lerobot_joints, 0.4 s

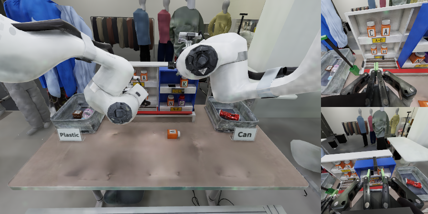R joints 6 -12 26 -124 -85 149 105, 581 -101 361, 94 -5 -34, -6 -100 0, 38. L joints -57 -2 24 -133 112 144 -129, 583 140 189, 92 6 -38, 7 -100 0, 0. Camera -58 15 561, 83 -3 -55, -2 -100 2
{"right_j1.pos": 6.4, "right_j2.pos": -11.9, "right_j3.pos": 25.8, "right_j4.pos": -124.2, "right_j5.pos": -84.6, "right_j6.pos": 149.4, "right_j7.pos": 105.4, "right_grip.pos": 44, "left_j1.pos": -56.5, "left_j2.pos": -2.3, "left_j3.pos": 24.5, "left_j4.pos": -133.4, "left_j5.pos": 111.8, "left_j6.pos": 144.2, "left_j7.pos": -128.8, "left_grip.pos": 0}

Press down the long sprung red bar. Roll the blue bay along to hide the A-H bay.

{"right_j1.pos": 6.4, "right_j2.pos": -11.9, "right_j3.pos": 25.8, "right_j4.pos": -124.2, "right_j5.pos": -84.6, "right_j6.pos": 149.4, "right_j7.pos": 105.4, "right_grip.pos": 43, "left_j1.pos": -54.8, "left_j2.pos": 1.1, "left_j3.pos": 26.2, "left_j4.pos": -135.3, "left_j5.pos": 118.4, "left_j6.pos": 145.2, "left_j7.pos": -137.4, "left_grip.pos": 0}
